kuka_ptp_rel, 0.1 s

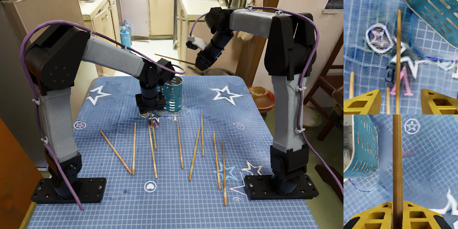R joints 19 116 107 -57 -15 -34, 441 -108 178, 29 38 -88, 83 -55 3, 5. L joints -44 103 67 -39 -16 -52, 300 85 67, 37 2 -93, 18 -98 5, 36. Camera -319 21 582, 76 -2 -65, -2 -100 0

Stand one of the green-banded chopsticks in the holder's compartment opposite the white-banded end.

R: PTP_REL {A1 -0.32, A2 0.42, A3 0.39, A4 -0.20, A5 -0.22, A6 -0.34}
R: GRIP(0.0)
L: PTP_REL {A1 0.01, A2 -0.06, A3 0.01, A4 -0.03, A5 0.01, A6 0.05}
L: GRIP(36.4)
